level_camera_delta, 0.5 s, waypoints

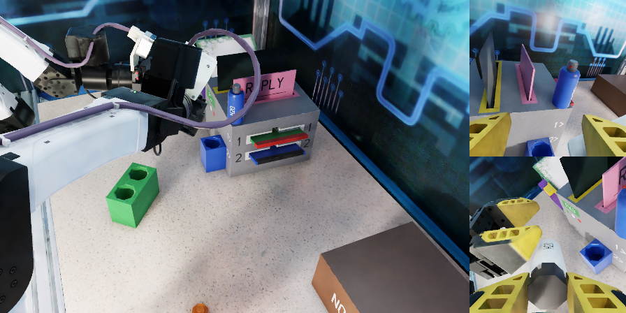R -87 420 610, -2 48 88, 90 39 -20, 26. L -99 441 710, 100 3 -1, 0 -21 -98, 56. Camera 658, 2 67 74, 100 -3 0

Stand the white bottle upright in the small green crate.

R394539426412471472474 L488516520523489508501
